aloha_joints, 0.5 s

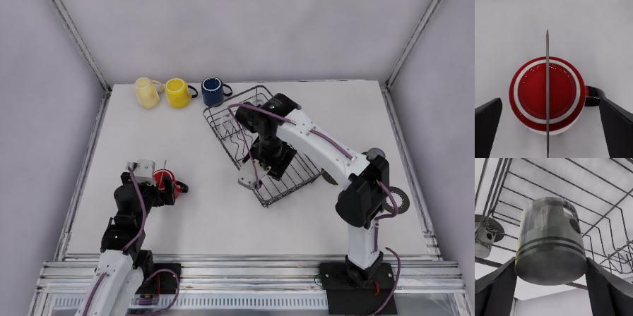R joints 44 112 113 -92 1 -104, 288 -73 190, 0 -1 -100, 52 85 -1, 59. L joints -5 28 11 -3 1 0, 253 275 116, 93 -11 -35, -12 -99 1, 86. Camera -156 7 954, 51 3 -86, 0 -100 -3
[-0.089, 0.492, 0.187, -0.050, 0.026, 0.003, 1.00, 0.767, 1.949, 1.964, -1.599, 0.018, -1.818, 0.69]

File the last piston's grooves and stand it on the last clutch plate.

[-0.083, 0.498, 0.210, 0.054, 0.015, 0.003, 1.00, 0.767, 1.949, 1.964, -1.599, 0.018, -1.818, 0.21]
